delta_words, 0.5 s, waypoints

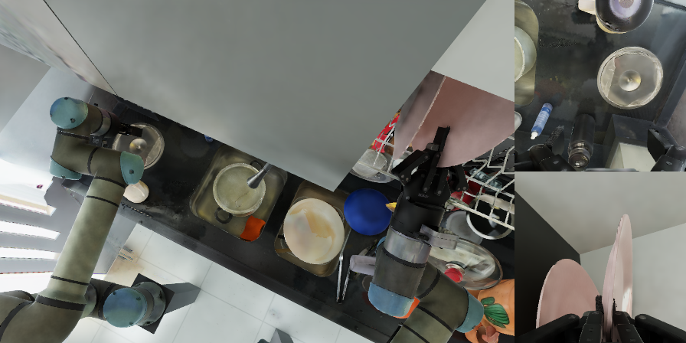R 307 514 221, 21 -51 83, 98 17 -14, 6. L -428 1022 461, 7 96 29, -97 0 23, 87. Camera 1358, 0 95 30, 100 0 0

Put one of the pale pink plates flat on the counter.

R left 16 up 14 near 22 tipaway 9 cw 3 tipright 4 close 6 L right 0 close 1
